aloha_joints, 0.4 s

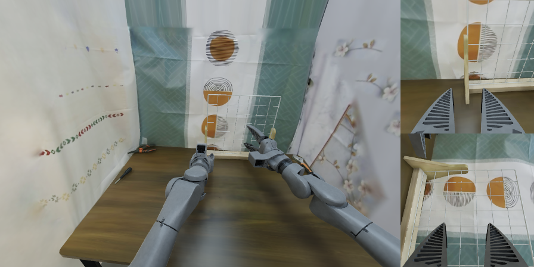R joints -69 -43 -18 -103 -48 -4 0, 560 -207 194, 95 30 -3, 3 -1 100, 88. L joints 67 -6 24 -103 -4 40 20, 541 4 87, 92 -11 -38, -12 -99 1, 64. Base. Camera -121 26 594, 87 0 -50, 1 -100 1
[1.161, -0.100, 0.416, -1.804, -0.073, 0.696, 0.351, 0.53, -1.208, -0.751, -0.311, -1.797, -0.842, -0.071, -0.003, 0.74, 0.000, 0.000, 0.000]

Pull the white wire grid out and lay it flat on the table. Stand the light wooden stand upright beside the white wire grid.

[1.151, -0.099, 0.416, -1.789, -0.076, 0.690, 0.353, 0.48, -1.195, -0.745, -0.322, -1.789, -0.849, -0.073, -0.003, 0.74, 0.000, 0.000, 0.000]
